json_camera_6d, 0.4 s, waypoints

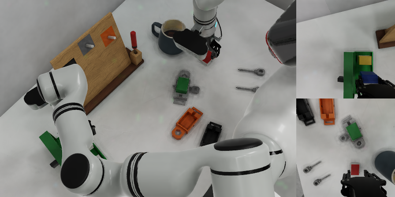R 177 -146 1257, 15 33 93, -77 -56 32, 45. L -175 118 1084, 1 51 86, 77 -55 32, 48. Camera 1079, 0 -50 -87
{"right": {"position": [0.177, -0.146, 1.257], "rotation": [-0.625, 0.763, -0.166, -0.766, -0.558, 0.318], "gripper": 0.045}, "left": {"position": [-0.175, 0.118, 1.084], "rotation": [-0.632, -0.660, 0.405, 0.775, -0.547, 0.318], "gripper": 0.048}}

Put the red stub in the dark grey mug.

{"right": {"position": [0.183, -0.131, 1.299], "rotation": [-0.640, 0.757, -0.132, -0.748, -0.576, 0.328], "gripper": 0.046}, "left": {"position": [-0.175, 0.118, 1.084], "rotation": [-0.632, -0.660, 0.405, 0.775, -0.547, 0.317], "gripper": 0.036}}
